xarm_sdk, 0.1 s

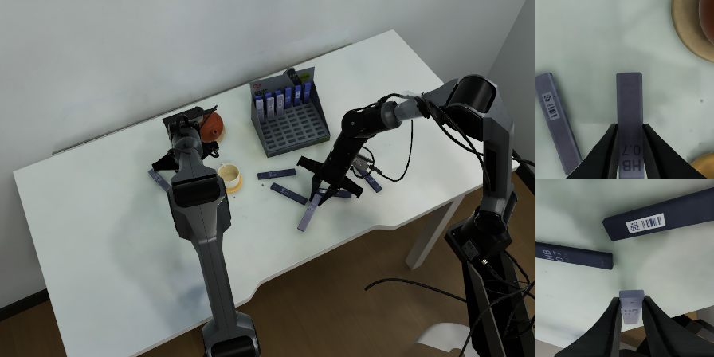R 256 -33 51, -11 47 -88, -78 -59 -21, 17. L 494 213 44, 32 0 -95, -3 -100 -1, 17. Camera -250 365 1123, 48 -25 -84, -46 -89 0
right.set_servo_cartesian([255.8, -32.5, 51.4, -166.4, 25.7, -47.2])
right.set_gripper_position(147)
left.set_servo_cartesian([494.3, 212.9, 44.2, -179.3, -18.6, -2.1])
left.set_gripper_position(144)

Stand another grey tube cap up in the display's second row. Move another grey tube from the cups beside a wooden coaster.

right.set_servo_cartesian([287.6, -44.3, 76.5, -155.5, 16.6, -41.7])
right.set_gripper_position(18)
left.set_servo_cartesian([475.8, 197.1, 76.2, -179.9, -20.6, 4.0])
left.set_gripper_position(21)
